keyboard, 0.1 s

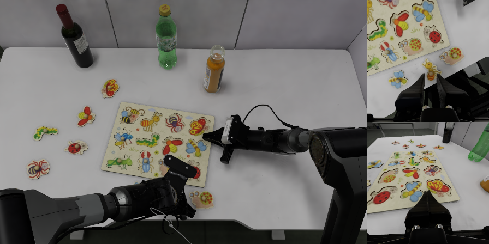R 80 830 351, -85 46 25, 28 0 96, 0. L -23 792 163, 9 98 18, 87 1 -50, 27. Camera 847, 1 90 43, 100 -1 0

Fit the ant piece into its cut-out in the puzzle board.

L> d1 f2
